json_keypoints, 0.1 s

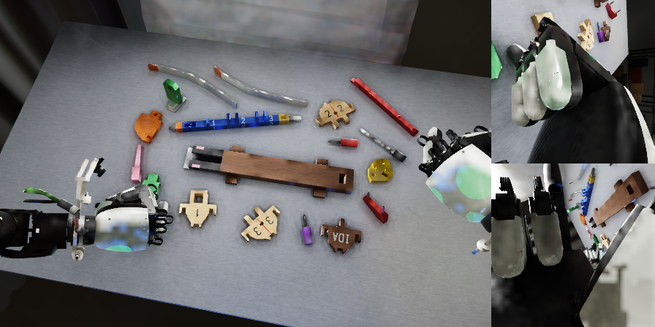R 465 -295 184, 59 -7 -81, -48 -83 -28, 96, tips 35 136 68, 37 13 82, 24 77 -1, 40 74 -13, 55 71 -26. L 362 248 16, 51 -3 -86, -7 -100 0, 57, tips 18 -112 84, 20 -32 92, 15 -74 13, 32 -73 3, 49 -72 -7. Camera 152 16 750, 40 6 -92, 14 -99 0
{"right": {"points": [394.1, -287.2, 280.7, 492.6, -247.1, 200.3, 436.6, -343.3, 167.5], "thumb": [34.8, 136.3, 68.2], "index": [36.7, 13.3, 82.2], "middle": [23.9, 77.0, -0.6], "ring": [39.6, 74.1, -13.4], "little": [54.8, 71.2, -26.0]}, "left": {"points": [300.7, 252.1, 118.9, 359.0, 209.6, 15.6, 364.4, 286.4, 15.7], "thumb": [18.4, -112.4, 84.5], "index": [20.3, -32.4, 91.9], "middle": [15.5, -73.6, 13.5], "ring": [32.0, -73.4, 2.8], "little": [49.1, -72.4, -6.8]}}

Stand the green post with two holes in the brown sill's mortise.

{"left": {"points": [300.7, 251.3, 113.5, 358.7, 211.0, 9.7, 363.3, 285.1, 10.0], "thumb": [18.3, -112.9, 84.5], "index": [20.2, -31.9, 92.0]}}
